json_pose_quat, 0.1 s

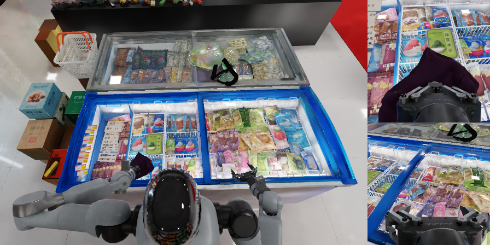R 306 -345 363, 80 21 -57, 27 -96 2, 102. L 363 272 261, 56 -6 -83, -9 -100 1, 0. Camera -85 -31 1480, 53 0 -85, -3 -100 -2
{"right": {"position": [0.306, -0.345, 0.363], "rotation": [0.054, -0.876, -0.125, -0.463], "gripper": 0.102}, "left": {"position": [0.363, 0.272, 0.261], "rotation": [0.019, 0.954, -0.040, 0.295], "gripper": 0.000}}

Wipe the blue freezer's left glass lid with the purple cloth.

{"left": {"position": [0.360, 0.316, 0.254], "rotation": [0.004, 0.957, -0.017, 0.291]}}
